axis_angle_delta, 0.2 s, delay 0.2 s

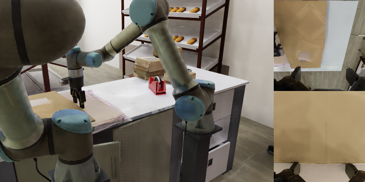R 500 91 33, -1 0 -100, 100 0 -1, 88. L 375 368 415, 47 2 -88, 1 100 2, 87. Camera -663 529 550, 77 -55 -34, -58 -81 0

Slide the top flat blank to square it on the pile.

right position: 0.2 2.4 0.0; rotation: 0.47 0.82 -0.33 0.2; gripper: 8.7
